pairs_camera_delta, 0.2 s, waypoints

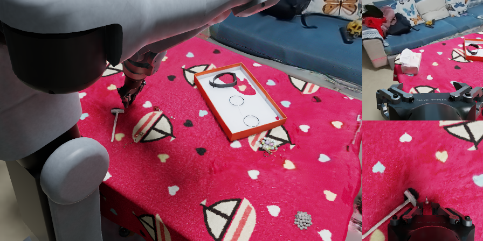R -175 -53 1091, -26 48 84, 64 -57 52, 17. L -351 -307 1025, 67 5 74, 55 63 -54, 102. Camera 780, 0 -68 -73

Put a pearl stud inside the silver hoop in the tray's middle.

R: position x=+0 y=+4 z=+4 rotation rx=-0.1 ry=-0.2 rz=-0.2 grip=-1
